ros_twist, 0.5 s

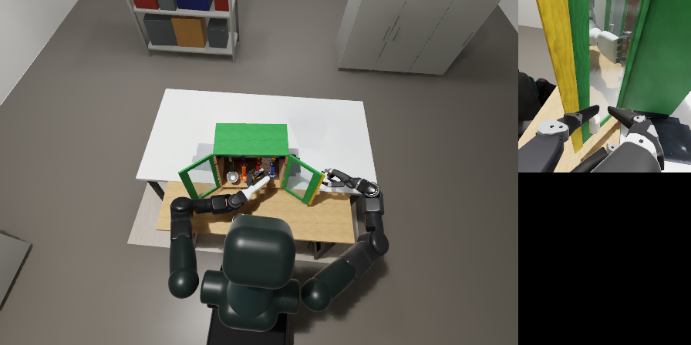R 498 -262 230, -14 92 -38, 98 18 8, 9, tips 20 77 203, 16 109 200, 3 69 135, -20 76 137, -43 84 138. L 561 18 167, 98 12 -13, 11 -99 -4, 16, tips 7 92 184, 9 131 179, 20 97 133, 42 104 129, 65 111 125. Camera -82 -16 1277, 49 2 -87, 9 -100 2

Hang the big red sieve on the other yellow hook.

right_twist: {linear: {x: 0.000, y: 0.000, z: 0.000}, angular: {x: 0.00, y: 0.00, z: 0.00}}
right_gripper: {position: 0.007}
right_thumb: {thumb_x: 0.000, thumb_y: 0.000, thumb_z: 0.000}
right_index: {index_x: 0.000, index_y: 0.000, index_z: 0.000}
right_middle: {middle_x: 0.000, middle_y: 0.000, middle_z: 0.000}
right_ring: {ring_x: 0.000, ring_y: 0.000, ring_z: 0.000}
right_little: {little_x: 0.000, little_y: 0.000, little_z: 0.000}
left_twist: {linear: {x: 0.006, y: -0.004, z: -0.001}, angular: {x: -0.04, y: -0.09, z: 0.00}}
left_gripper: {position: 0.043}
left_thumb: {thumb_x: -0.001, thumb_y: -0.012, thumb_z: 0.003}
left_index: {index_x: 0.000, index_y: 0.020, index_z: 0.004}
left_middle: {middle_x: 0.000, middle_y: 0.000, middle_z: 0.000}
left_ring: {ring_x: 0.000, ring_y: 0.000, ring_z: 0.000}
left_little: {little_x: 0.000, little_y: 0.000, little_z: 0.000}
